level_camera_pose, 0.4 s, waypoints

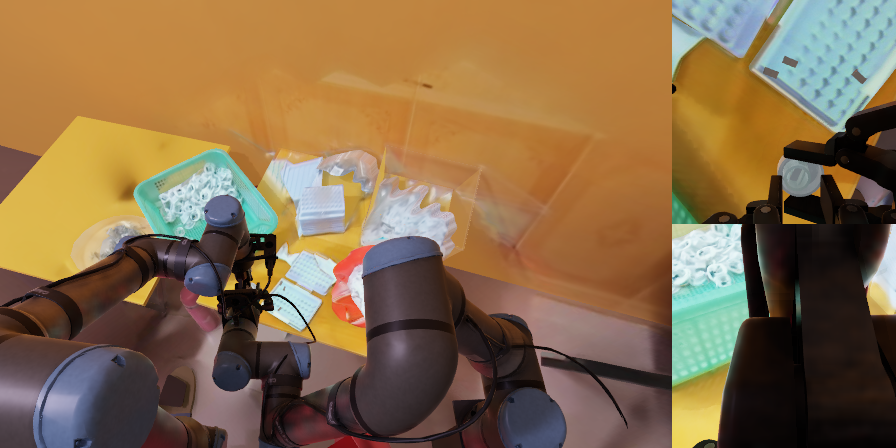R -228 1005 455, -6 53 85, 100 0 7, 38. L -230 981 458, 0 100 -6, 8 -6 -100, 29. Camera 1046, 0 84 55, 100 0 0
R443751364494553585600500507038 L442745364500600494508494400029

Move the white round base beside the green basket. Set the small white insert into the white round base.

R443751364494553585600500507000 L440738365500600494508494400024
